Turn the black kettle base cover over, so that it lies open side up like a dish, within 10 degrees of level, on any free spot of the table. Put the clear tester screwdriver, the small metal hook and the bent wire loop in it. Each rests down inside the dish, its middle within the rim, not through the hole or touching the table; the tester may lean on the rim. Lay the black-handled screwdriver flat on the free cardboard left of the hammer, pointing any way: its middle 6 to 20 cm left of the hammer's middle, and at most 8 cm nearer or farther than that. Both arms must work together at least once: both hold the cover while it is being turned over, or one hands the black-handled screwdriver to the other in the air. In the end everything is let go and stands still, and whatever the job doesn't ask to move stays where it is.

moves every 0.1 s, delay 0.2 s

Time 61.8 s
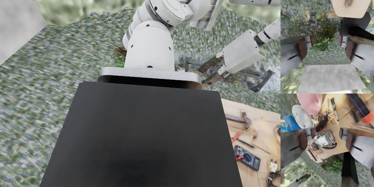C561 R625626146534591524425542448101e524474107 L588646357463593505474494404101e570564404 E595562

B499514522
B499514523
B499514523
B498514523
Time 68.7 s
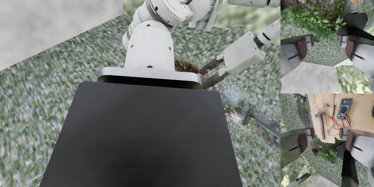C562 R623631146534591524425542449101e522479107 L591656351465594497471486405101e568572405 E595562

R500496500 L521538463481502494500
R501495500 L520539465481502493500
R501494500 L518540466481501493500
R500494499 L514542474484500493500
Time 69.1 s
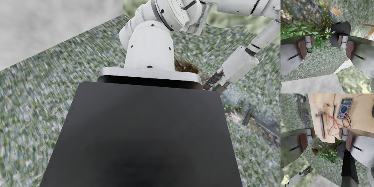C562 R623630146534591524425542449101e521479108 L600669337473593474465465413101e561579409 E595562

R500494500e497499496 L511543481486500492500
R500493500e496499496 L506545491488498492500
R501491501 L502547500490496493500e470508513
R501490500 L496549511493495494500e468503514
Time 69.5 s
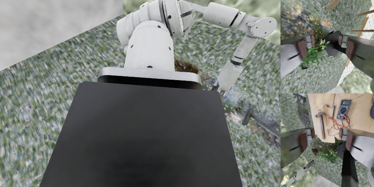C562 R623628145534591524425542449101e520478108 L608689325487585449458449425101e549588414 E595562

R500490499 L492550519496494494500
R500490499 L487550527497493494500
R500489500 L482551533498493495500
R501488500 L478549536500493497500
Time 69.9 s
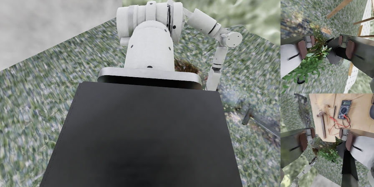C562 R623624146534591524425542449101e518477109 L608710331502581441458447427101e535591419 E595562

R501488500 L476545536501493497500
R500488500 L472541537502493497500
R500487500 L468538537503494498500
R501487500 L463534538504495499500
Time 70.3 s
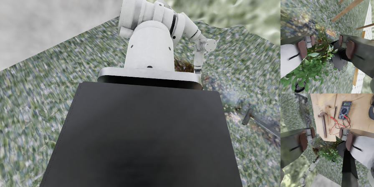C562 R623619146534591524425542449101e515476111 L600729347513580442462450422101e521591423 E595562

R501487499 L461531539504495500500
R500487499 L456528540505495501500e465501501
R500487500 L458523539506495500500
R500487500 L454520537506497501500
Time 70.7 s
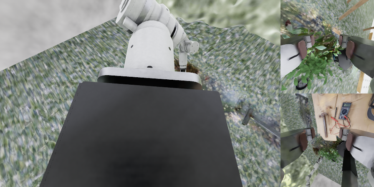C562 R623613146534591524425542449101e513474112 L585742365519584449468456416101e508590424 E595562

R501487500 L453517537506497502500
R501487500 L453512537506497502500
R500487499 L451509536506497502500e457494494
R500488499 L449506535506497502500e455493492
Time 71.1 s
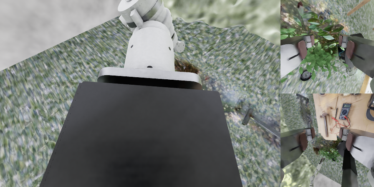C562 R623609147534591524425542449101e511473114 L569749379520588457472463411101e495588424 E595562

R501488500 L450502535506497502500
R501488500 L448501534507498503500
R500489500 L447501534507498503500
R500490500 L446501532506498503500e462491486
